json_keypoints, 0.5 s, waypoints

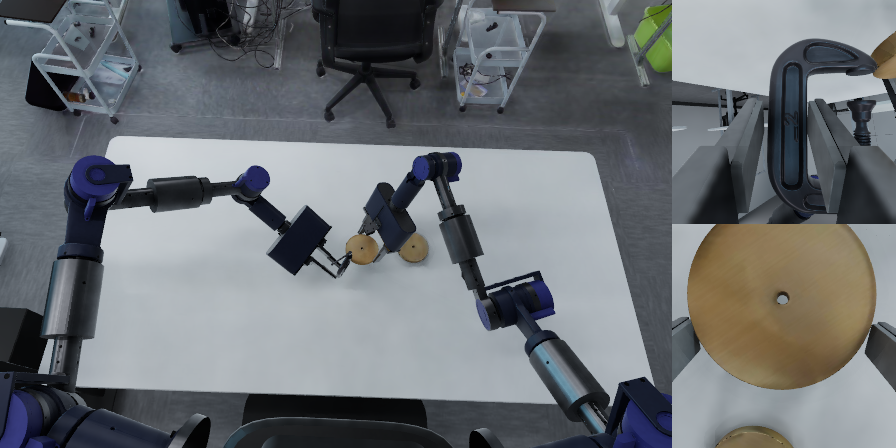R 520 -69 83, -23 32 -92, 90 44 -7, 89. L 430 22 113, -43 -76 -49, 83 -54 11, 23. Camera 17 15 1236, 44 1 -90, 5 -100 1
{"right": {"points": [547.1, -107.2, 194.0, 471.2, -93.1, 87.3, 568.7, -45.6, 79.6]}, "left": {"points": [481.0, 112.9, 172.8, 447.4, 10.5, 115.9, 411.8, 33.7, 111.1]}}

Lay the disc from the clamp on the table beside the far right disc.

{"right": {"points": [538.0, -124.4, 173.6, 485.0, -100.0, 63.4, 547.2, -73.0, 60.3]}, "left": {"points": [478.7, 113.1, 172.0, 435.1, 16.8, 114.4, 418.5, 27.7, 112.2]}}
